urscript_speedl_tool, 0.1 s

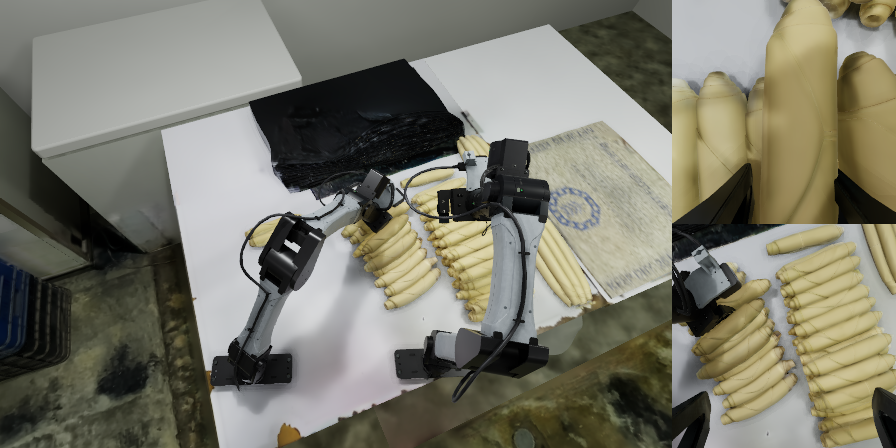R 279 674 419, -4 88 47, 100 0 7, 98. L 137 944 548, 41 86 30, 59 0 -81, 43. Camera 985, 0 87 49, 100 0 0

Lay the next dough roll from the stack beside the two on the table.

speedl(in_tool([0.000, 0.000, 0.000, 0.00, 0.00, 0.00]), a=5) # right
rq_move(0) # right
speedl(in_tool([-0.005, 0.000, -0.001, 0.00, 0.00, 0.00]), a=5) # left
rq_move(144) # left
